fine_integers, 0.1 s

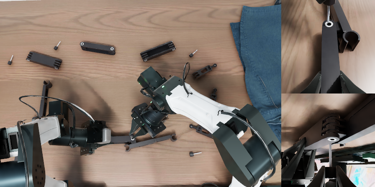R 194 55 77, -41 59 -70, -79 -61 -5, 12. L 187 136 25, 1 -81 -59, -100 -2 1, 19. Camera 30 19 907, 34 1 -94, -2 -100 -2
19356,5482,7742,-23326,11219,9515,1245,18720,13564,2532,16781,-16335,8433,1927

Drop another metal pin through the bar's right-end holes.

19167,5292,7645,-23351,11288,9553,848,18719,13564,2533,16793,-16359,8415,1141
